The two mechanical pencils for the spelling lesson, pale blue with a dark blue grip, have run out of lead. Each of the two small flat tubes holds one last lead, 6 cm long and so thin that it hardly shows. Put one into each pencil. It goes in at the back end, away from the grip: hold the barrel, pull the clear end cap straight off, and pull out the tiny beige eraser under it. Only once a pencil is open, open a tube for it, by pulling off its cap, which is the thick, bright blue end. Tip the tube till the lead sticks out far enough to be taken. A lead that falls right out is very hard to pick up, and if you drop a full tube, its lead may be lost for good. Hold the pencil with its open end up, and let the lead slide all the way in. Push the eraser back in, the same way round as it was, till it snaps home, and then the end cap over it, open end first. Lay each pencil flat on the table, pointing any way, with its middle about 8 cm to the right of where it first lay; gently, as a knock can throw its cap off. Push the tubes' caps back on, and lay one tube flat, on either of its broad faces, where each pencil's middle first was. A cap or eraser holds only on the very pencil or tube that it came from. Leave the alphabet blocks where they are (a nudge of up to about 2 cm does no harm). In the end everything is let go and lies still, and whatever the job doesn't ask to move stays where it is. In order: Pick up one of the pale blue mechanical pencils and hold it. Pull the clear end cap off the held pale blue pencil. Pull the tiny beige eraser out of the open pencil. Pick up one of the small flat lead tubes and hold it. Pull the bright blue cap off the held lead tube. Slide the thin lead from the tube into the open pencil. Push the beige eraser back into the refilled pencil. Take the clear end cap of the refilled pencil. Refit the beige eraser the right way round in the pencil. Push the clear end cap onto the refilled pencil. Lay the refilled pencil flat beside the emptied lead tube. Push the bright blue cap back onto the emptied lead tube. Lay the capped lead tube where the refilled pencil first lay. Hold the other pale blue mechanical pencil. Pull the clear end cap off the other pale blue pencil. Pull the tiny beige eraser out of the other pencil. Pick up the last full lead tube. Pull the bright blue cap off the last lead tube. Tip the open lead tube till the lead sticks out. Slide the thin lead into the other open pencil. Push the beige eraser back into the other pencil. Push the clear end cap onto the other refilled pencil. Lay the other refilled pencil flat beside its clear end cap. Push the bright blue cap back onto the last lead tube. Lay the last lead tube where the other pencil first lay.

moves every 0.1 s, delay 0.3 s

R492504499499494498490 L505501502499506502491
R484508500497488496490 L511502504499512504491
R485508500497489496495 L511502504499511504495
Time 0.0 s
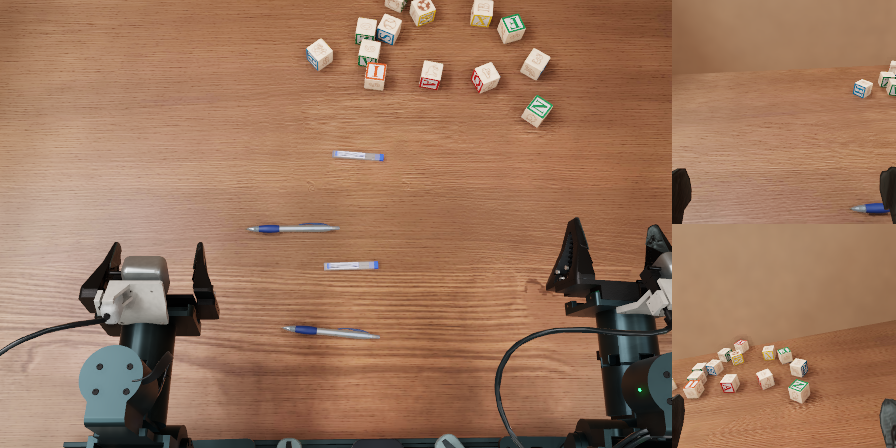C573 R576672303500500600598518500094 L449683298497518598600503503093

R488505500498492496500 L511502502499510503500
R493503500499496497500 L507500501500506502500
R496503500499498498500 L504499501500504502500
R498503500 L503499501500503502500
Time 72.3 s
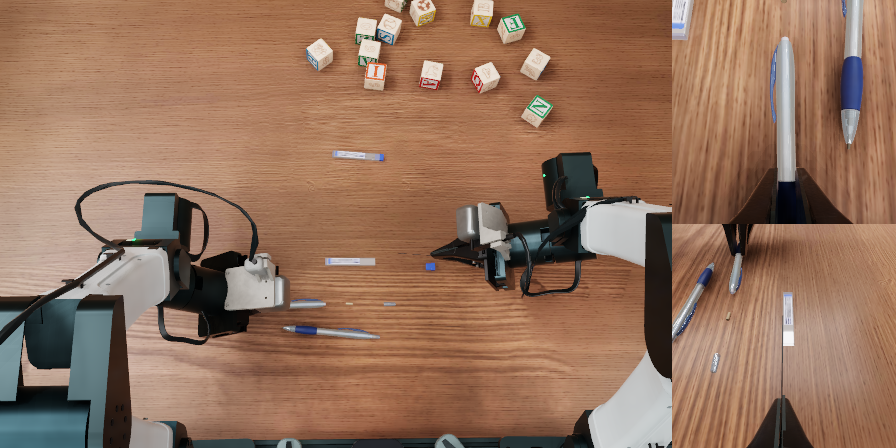C573 R532714304410544499500502600000 L478724289564577502505498400011

L500500498500500500507
hold
hold
hold
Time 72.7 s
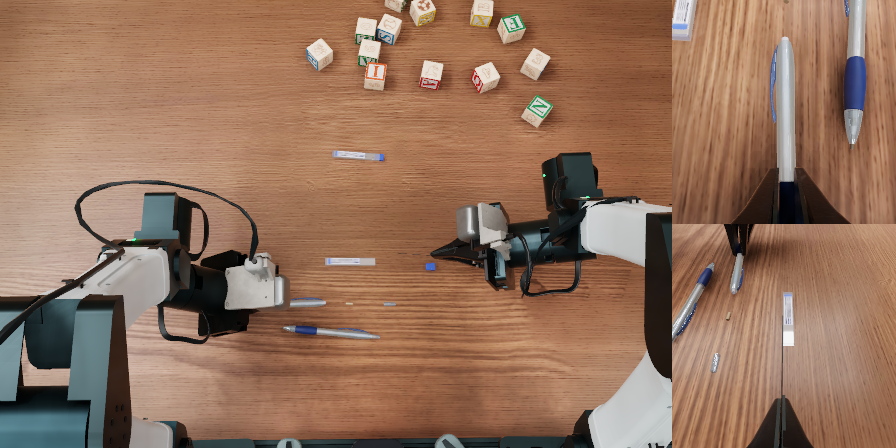C573 R532714304410544499500502600000 L478724289564577502505499400010

L500500498
L500501498
L500501498
L500501498
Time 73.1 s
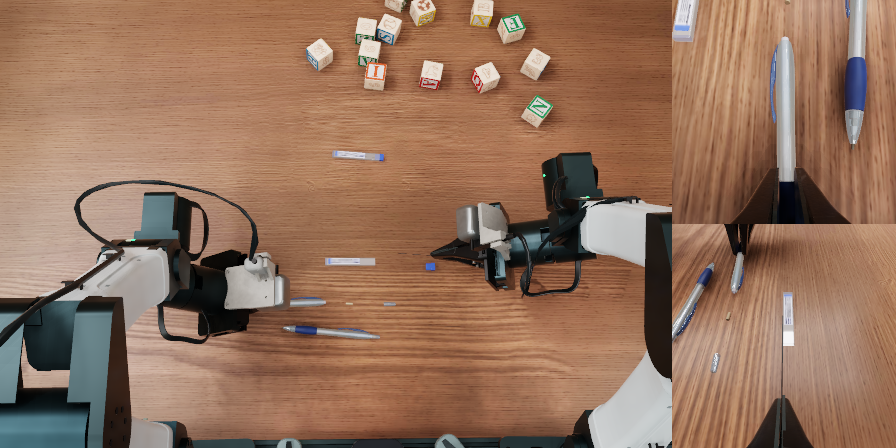C573 R532714304410544499500502600000 L478724289564577503505499400010

hold
hold
hold
hold
R500498498498501495500 L502495499499500498500
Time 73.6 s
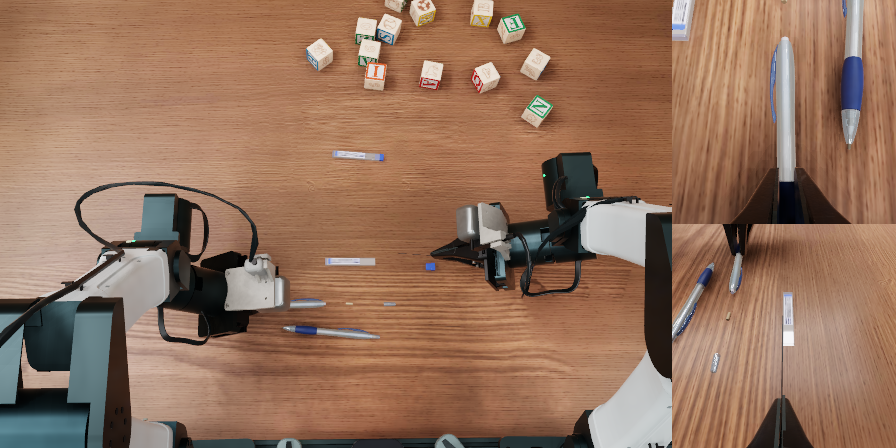C573 R532714304410544499500502600000 L478724289564577502505499400010

R501496496497501490500 L503490499
R500488493497501480500 L510479505501502490500
R499483491497500472500 L517470513503503483500
R498477493500500465500 L528466523505503472500
R500474499502500461500 L535467529507503464500
R502474501503501459500 L539475523504502461500
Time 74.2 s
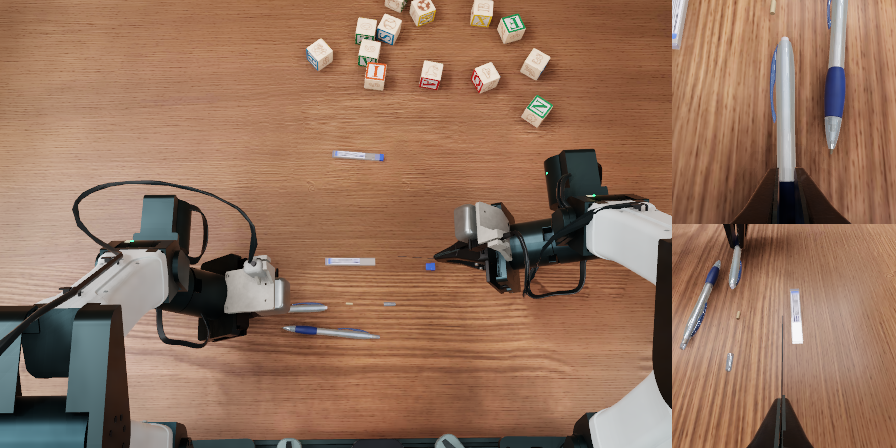C573 R532710301415553497500506600000 L479721287566575500504496400010

R503474503504502458500 L540477520503501460500
R502476506505503462500 L533481512499501467500
R500477509507503466500 L526486499492502474500
R497486511507503475500 L515492492490502484500
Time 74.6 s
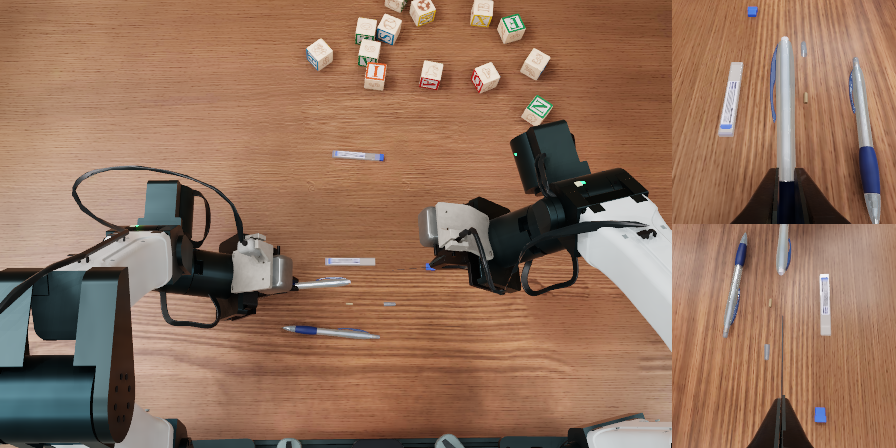C573 R530698296440579491497509600000 L488715296586551504503504400010

R493496512507503482500 L508495492490502491500
R492507511504503488500 L505498494493501495500
R491512508501502492500 L504500497496501496500
R492511506501502495500 L503501498497501497500
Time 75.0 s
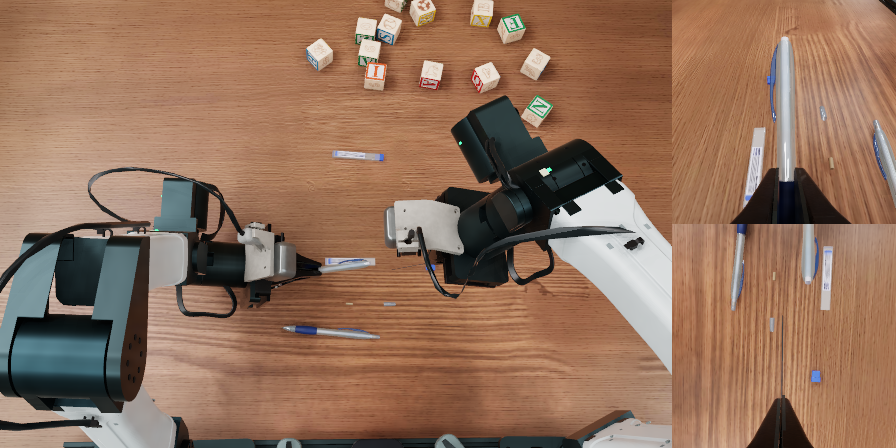C573 R528690296465594495497504600000 L495711298595531504503504400010

R492508506501501497500 L503501497497501498500
R494505506501501497500 L503501497498501498500
R496506505 L502501498
R496505506 L501501499
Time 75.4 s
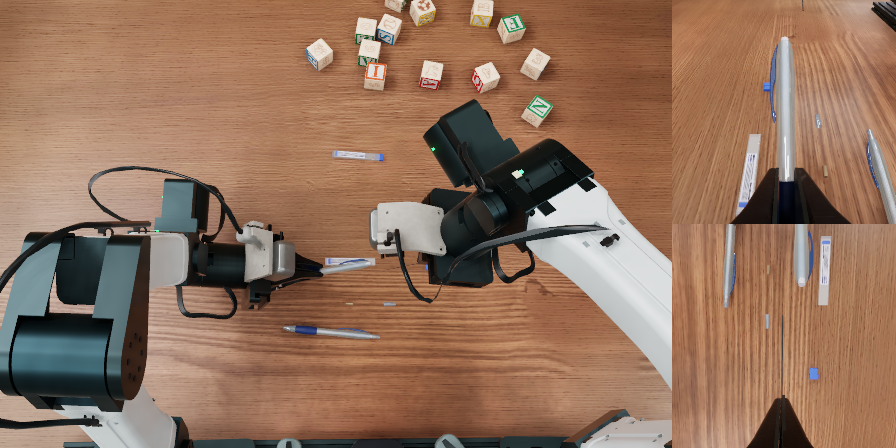C573 R527692296472596495499504600000 L495711298596529503503501400010

R496504506
R496504506
R496504506
R497502505
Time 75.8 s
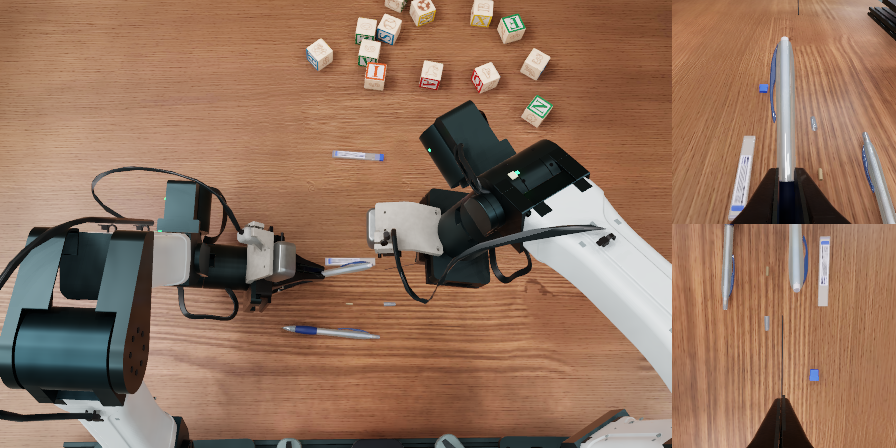C573 R526692296472596496500504600000 L496711297596527502502499400010

R498500504
R499499503
hold
hold
